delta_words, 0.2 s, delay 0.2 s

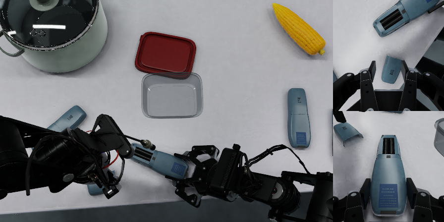R 14 858 136, -76 57 31, 38 0 93, 53. L -137 819 122, 12 99 6, 57 -2 -82, 52. Camera 877, -1 95 31, 100 1 0

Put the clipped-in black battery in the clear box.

R right 2 down 1 away 1 tipaway 0 close 40 L right 34 away 29 tipnear 3 ccw 17 tipleft 3
